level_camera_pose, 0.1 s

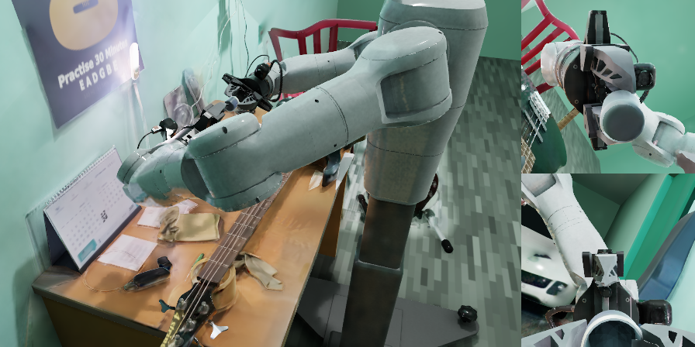R -63 482 987, -33 -20 -92, -82 -43 39, 28. L -93 500 926, 48 -3 88, 39 -89 -24, 78. Camera 775, 0 57 82, 100 0 0
R484621497467480408418457539028 L477625482548497588539411476078

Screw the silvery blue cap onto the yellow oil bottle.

R484621497467480408418457539000 L476622480546492588534410474079
